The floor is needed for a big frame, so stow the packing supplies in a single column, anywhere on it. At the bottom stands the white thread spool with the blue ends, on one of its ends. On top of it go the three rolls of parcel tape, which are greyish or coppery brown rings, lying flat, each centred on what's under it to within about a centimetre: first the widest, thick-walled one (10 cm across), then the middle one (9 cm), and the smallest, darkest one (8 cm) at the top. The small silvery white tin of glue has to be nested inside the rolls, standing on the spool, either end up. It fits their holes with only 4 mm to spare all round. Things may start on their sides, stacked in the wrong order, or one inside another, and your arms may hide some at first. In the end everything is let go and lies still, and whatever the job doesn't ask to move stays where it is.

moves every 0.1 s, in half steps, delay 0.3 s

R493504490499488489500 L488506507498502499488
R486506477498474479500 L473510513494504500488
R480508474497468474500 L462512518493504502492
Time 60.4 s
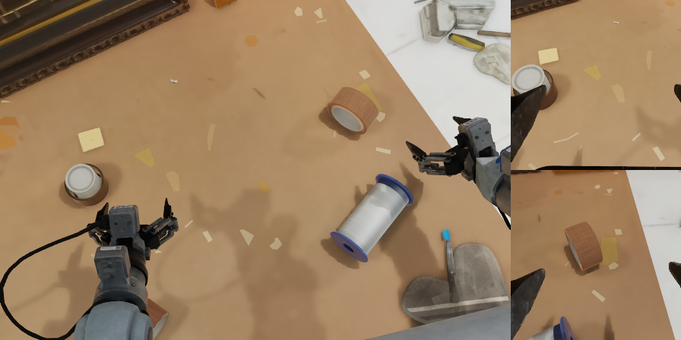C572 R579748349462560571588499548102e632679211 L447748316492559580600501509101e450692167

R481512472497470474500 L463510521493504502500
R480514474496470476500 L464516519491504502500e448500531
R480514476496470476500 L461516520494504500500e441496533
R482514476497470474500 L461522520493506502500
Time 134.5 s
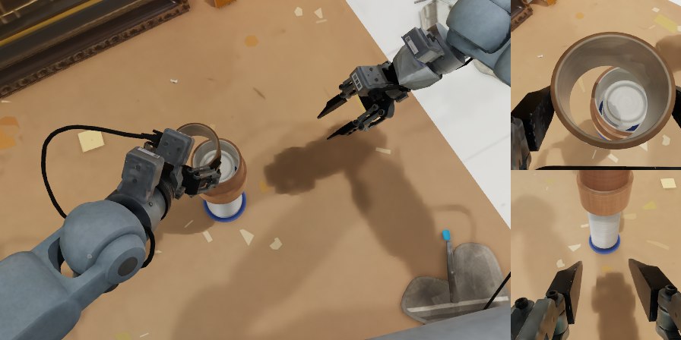C572 R529735343431567473463500593042e630655294 L477724330527570566592501461081e390656220

L510500501
L510504501
L513506499e500492521
L511508499e498490522
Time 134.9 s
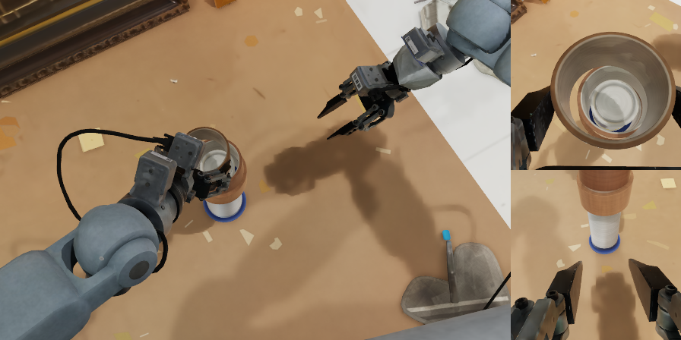C572 R529735343431567473463500593042e630655294 L480725330527570566592501461081e391656224

L506504502
hold
L499498504
L499496504
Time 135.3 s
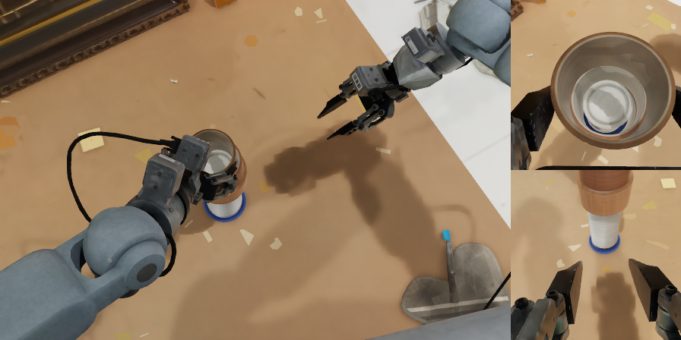C572 R529735343431567473463500593042e630655294 L482726329527570566592501461081e391656226

L499496504
L499496502
hold
hold
hold
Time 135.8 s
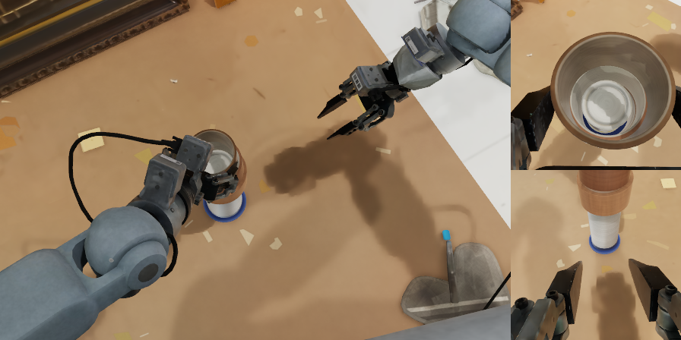C572 R529735343431567473463500593042e630655294 L483726329527570566592501461081e391656227

L503506505
L506512510
L504510507
L501512504
L501514502e500492516
L502512501e498488516
L498512499
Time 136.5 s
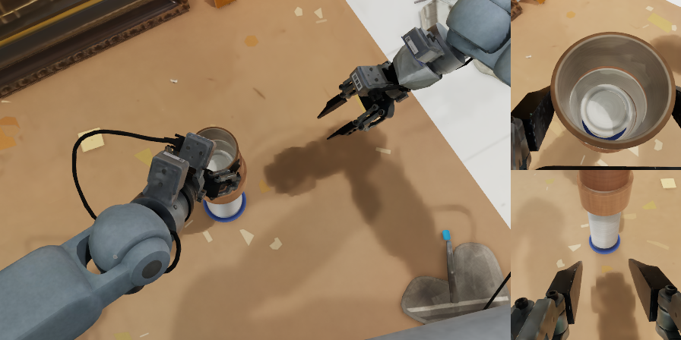C572 R529735343431567473463500593042e630655294 L483727331527570566592501461081e392657228

L498514499
L500516500
L502512499
L501508496
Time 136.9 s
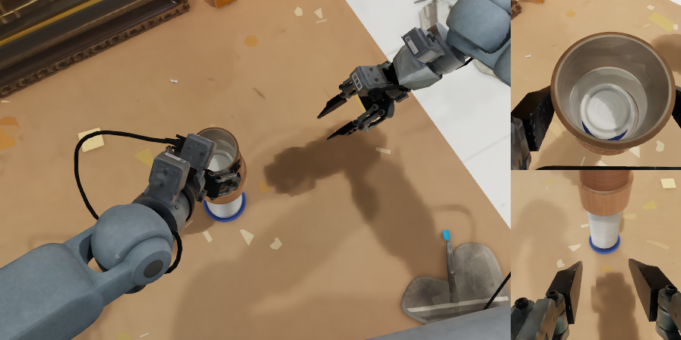C572 R529735343431567473463500593042e630655294 L483729331527570566592501461081e391656230

L501504496
L501504496
L501504496
L501504496
